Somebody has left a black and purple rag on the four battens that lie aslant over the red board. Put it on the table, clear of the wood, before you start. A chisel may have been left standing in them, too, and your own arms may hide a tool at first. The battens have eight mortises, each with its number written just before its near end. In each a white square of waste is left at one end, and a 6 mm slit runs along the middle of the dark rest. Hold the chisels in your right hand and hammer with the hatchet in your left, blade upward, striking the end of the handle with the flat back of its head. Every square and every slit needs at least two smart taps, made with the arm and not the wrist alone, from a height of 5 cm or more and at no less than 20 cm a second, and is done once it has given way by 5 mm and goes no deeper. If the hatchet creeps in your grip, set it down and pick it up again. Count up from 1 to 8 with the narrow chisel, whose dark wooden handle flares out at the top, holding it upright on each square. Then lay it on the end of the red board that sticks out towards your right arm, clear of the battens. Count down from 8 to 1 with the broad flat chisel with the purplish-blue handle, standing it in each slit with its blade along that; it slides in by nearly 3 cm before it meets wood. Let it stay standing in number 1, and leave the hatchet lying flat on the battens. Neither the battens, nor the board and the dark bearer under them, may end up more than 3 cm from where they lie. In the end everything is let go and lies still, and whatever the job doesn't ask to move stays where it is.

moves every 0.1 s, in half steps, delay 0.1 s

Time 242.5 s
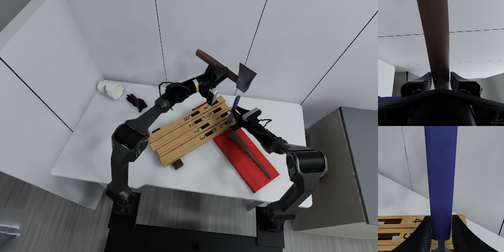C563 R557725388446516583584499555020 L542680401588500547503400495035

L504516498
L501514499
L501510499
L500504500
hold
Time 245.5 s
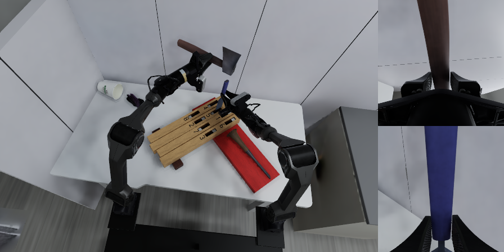C563 R544715402445510583583496555020 L527676415579497561501400493035

L500496497
L500496497
R499510504497500500490 L500496497
R498522509 L500496497
R496534510493500499490
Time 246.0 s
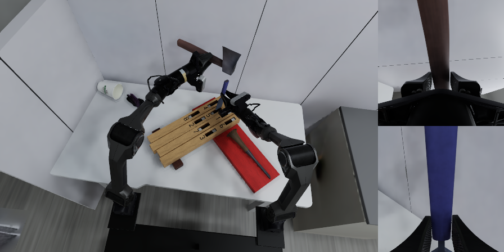C563 R543716403445510583583496555020 L527676415579496561501400492035

R498540511493500499490 L500500500501500501490
R499536510493500499490
R498532509494500497490
R499524507
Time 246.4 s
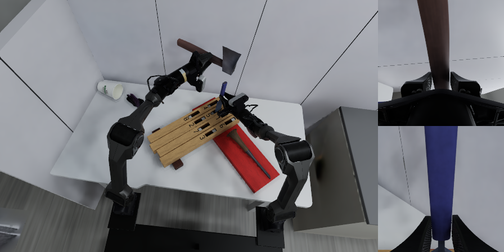C563 R543722404445514583583498555020 L527675415579496561501400492035

R500518506
R500510503 L502554504490500508490
L505606510479500511490
L506662514468500517490
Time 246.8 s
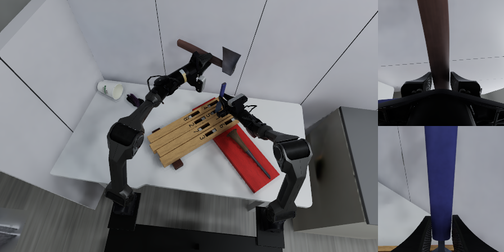C563 R543725405446516582583499555020 L527678415579498562502400494035

L509700519461500519490
R501504501499500499490 L505596510481500509490
R501506501 L499476499504500498490
L497380489528500493490
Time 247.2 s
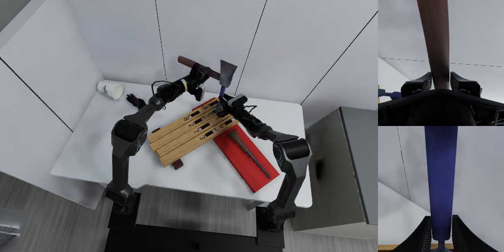C563 R543725405446516582583499555020 L527698416578512561507401510035

R500502500 L496328483539502487490
L501412490521502492490
L504520496497504503490
L509640508474504514490
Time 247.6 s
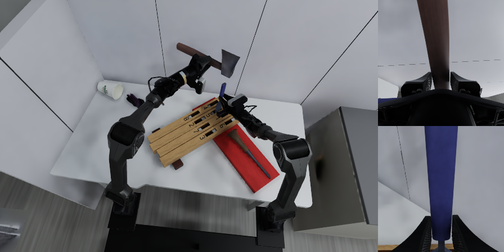C563 R543725405446516582583499555020 L526680415578500562504400495035

L511722521457502520490
L506622514476500511490
R500502500 L499486499503500500490
L495376487531500496490
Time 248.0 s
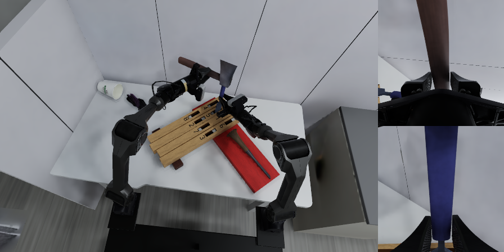C563 R543726405446517582584499555020 L527699416578512561507401511035

L495322482541500488490
L499406489521502492490
L504516496497504500490
L509640508472502513490
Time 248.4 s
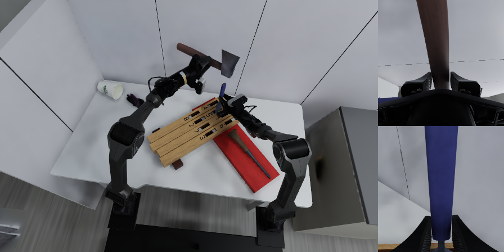C563 R543726405446517582584499555020 L526680415578500562504400495035

L509722522457500520490
R500496500 L505622515478500512490
R500494500 L497484503503498500490
R500500500 L500500500500500500490
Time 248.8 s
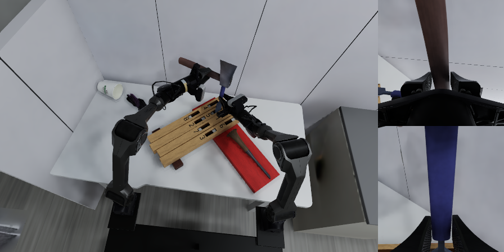C563 R543726405446516582583499555020 L527699416578513561507401511035

R500500500 L500500500500500500490
L503506500
L503508500
L503508500
R499498499 L501476499504500496490
R501496499 L500442494510500492490
R500494497 L498412493517500491490
